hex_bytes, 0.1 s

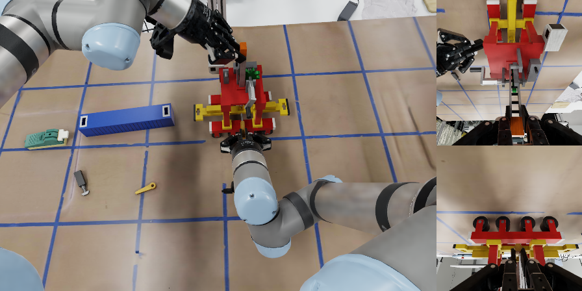R 31 702 352, -3 62 78, -100 1 -4, 12. L 19 494 447, 67 74 3, -4 -1 100, 21. Camera 797, -5 91 41, 100 6 0

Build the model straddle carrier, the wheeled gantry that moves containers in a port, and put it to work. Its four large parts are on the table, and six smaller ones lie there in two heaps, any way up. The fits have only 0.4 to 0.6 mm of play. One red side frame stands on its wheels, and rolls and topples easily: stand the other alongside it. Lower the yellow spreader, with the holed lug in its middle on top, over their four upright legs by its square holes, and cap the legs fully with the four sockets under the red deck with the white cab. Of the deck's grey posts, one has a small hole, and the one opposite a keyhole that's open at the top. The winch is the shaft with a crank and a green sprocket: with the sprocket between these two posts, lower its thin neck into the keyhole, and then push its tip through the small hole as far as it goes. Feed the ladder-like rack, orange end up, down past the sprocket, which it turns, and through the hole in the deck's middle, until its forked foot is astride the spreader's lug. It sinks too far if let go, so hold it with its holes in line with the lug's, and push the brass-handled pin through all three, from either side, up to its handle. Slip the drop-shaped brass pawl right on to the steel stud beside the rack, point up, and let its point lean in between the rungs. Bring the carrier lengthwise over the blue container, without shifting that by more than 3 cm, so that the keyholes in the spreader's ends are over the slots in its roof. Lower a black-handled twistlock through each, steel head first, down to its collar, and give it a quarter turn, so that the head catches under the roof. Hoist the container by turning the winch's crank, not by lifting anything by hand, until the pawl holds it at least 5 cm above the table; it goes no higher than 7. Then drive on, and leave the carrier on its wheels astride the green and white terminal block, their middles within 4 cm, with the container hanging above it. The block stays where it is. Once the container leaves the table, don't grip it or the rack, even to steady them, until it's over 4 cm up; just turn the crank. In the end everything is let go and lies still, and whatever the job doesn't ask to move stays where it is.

800800800800800800FFE800800800800800800FFF
